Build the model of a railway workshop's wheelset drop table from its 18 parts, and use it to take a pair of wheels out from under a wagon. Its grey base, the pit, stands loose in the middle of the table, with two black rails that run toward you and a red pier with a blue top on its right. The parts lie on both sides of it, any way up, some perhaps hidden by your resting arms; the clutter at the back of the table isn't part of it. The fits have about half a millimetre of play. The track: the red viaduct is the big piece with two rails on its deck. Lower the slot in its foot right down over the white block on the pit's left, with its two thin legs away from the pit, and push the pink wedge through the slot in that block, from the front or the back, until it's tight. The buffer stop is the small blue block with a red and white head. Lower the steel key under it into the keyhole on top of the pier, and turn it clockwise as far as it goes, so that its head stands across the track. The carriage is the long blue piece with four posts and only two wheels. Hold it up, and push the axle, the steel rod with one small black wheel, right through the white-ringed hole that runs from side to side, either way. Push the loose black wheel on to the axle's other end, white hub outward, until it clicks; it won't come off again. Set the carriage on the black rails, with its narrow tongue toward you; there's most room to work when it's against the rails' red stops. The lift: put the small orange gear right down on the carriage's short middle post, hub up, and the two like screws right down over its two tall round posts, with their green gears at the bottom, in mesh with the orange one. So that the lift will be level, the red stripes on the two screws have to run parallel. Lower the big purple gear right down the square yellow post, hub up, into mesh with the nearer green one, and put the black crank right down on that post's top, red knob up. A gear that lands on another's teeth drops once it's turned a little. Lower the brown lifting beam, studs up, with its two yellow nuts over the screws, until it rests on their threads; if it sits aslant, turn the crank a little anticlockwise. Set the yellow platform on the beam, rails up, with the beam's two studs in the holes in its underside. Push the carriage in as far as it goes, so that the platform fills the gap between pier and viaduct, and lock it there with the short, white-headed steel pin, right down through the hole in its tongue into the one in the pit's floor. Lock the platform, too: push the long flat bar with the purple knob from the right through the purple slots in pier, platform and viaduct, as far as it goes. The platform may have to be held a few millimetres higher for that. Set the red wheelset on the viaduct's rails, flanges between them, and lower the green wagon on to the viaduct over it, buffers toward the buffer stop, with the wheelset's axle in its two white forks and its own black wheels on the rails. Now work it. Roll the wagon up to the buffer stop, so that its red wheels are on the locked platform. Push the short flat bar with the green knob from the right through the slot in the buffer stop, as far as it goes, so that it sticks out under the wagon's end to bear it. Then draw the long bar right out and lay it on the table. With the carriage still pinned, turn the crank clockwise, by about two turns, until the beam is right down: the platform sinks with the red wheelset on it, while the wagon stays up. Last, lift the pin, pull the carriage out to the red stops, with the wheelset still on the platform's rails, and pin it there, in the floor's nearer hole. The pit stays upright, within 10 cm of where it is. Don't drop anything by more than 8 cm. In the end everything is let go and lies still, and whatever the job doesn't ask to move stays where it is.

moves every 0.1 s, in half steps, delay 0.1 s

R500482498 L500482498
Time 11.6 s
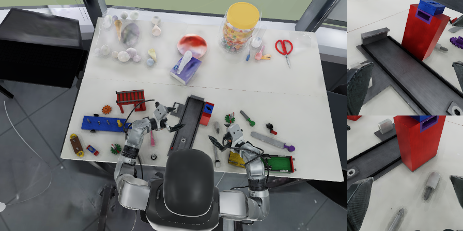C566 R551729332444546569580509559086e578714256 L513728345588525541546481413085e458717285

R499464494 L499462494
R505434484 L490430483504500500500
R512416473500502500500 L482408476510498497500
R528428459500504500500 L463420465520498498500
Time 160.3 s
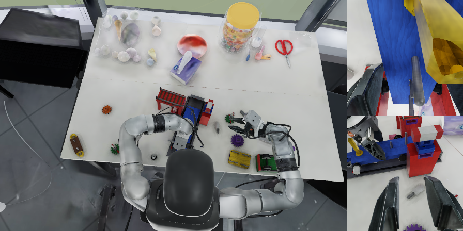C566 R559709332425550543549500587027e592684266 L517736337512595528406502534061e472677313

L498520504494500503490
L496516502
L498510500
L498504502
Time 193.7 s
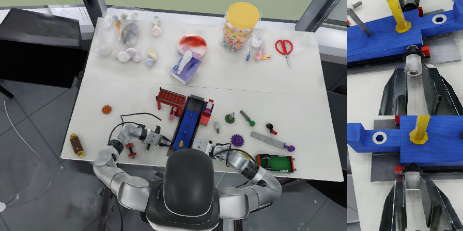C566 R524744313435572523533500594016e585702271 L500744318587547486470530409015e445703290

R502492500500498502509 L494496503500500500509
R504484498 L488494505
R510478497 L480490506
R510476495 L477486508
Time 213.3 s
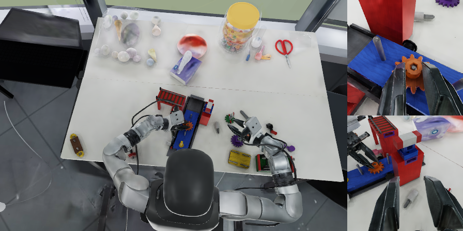C566 R560709333437538567573500568027e592689255 L523737338585549519521501402016e452700300

L498502500500498500513
L494496499500500500509
L490490499
L482486498
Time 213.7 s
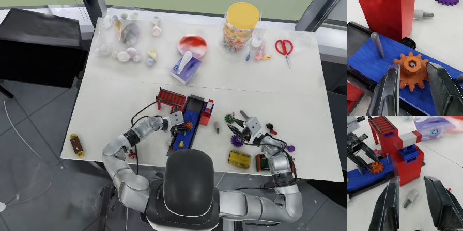C566 R560709333437538567573500568027e592689255 L522738337585549519521501402027e452700299

L482482498
L484482497
L488482497
L488484499
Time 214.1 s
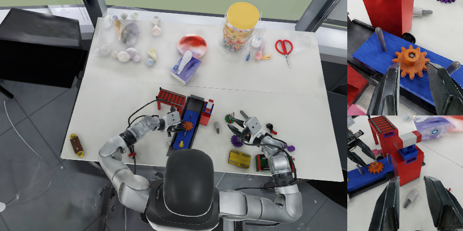C566 R560709333437538567573500568027e592689255 L518736337585550519521502402027e449698298

L488482499
L488484499
L490486499
L496490502
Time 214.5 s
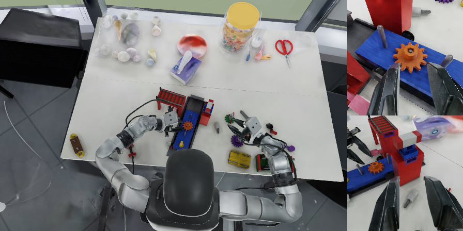C566 R560709333437538567573500568027e592689255 L516735336585550519521502402027e447697297

L500492502
L500492504
L500492504
L500492504
L500494504
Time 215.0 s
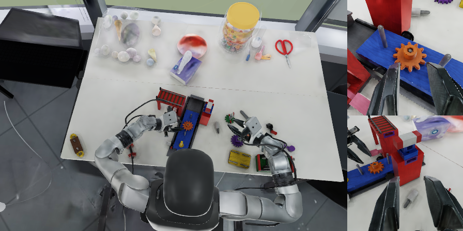C566 R560709333437538567573500568027e592689255 L516734336585550519521501402027e447697297

L500496502
hold
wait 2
R513516507502504502500 L480488500502492498500
R526532516504506504500 L462476499502486498500
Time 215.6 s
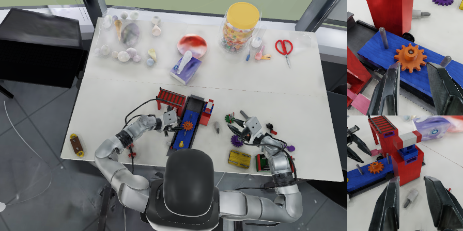C566 R560709333437538567573501568027e592690255 L515734336585549519522501402027e446696296

R538550525508510503500 L445462497503482494500
R545560528508512503500 L444454497503480492500
R544558524506512503500 L448456499503480492500
R544558524506512503500 L450452501503482490500
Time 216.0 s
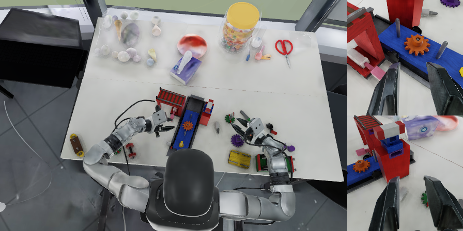C566 R566716337440532573577501563027e590697257 L504728337583547530533502406027e439691290

R544560524508512503500 L444452499503480490500
R542558522506510503500 L444454501503480492500
R524546524504506500500 L446452501503480492500
R506536526502504500500 L446452503503480492500
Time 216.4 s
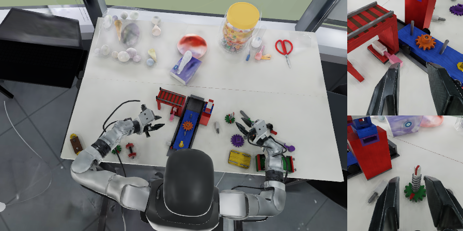C566 R574725342445527579582500557027e586704261 L494721337580544541545502411027e433684283

R492528525 L446458501503480492500
R493520513 L466470503503486494500
R494512505 L472474505503488494500
R492506501 L472478505502488496500
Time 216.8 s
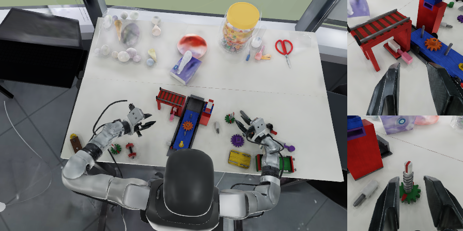C566 R575729346446526580583500555027e584706265 L486714337577540550554502416027e431676278

R490502501 L468482503502488496500
R490502499 L474484502502490496500
R490500499 L476488502502492498500
R492500501 L478490502500494498500
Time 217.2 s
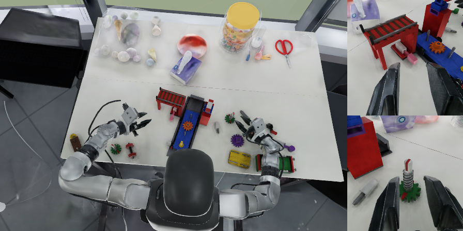C566 R575730346446526580583500556027e584707265 L482711337575538555559502419027e431672276

R494500501 L480494502500494498500
L480496502500492500500
L478496502498492500500
L480500502498494500500
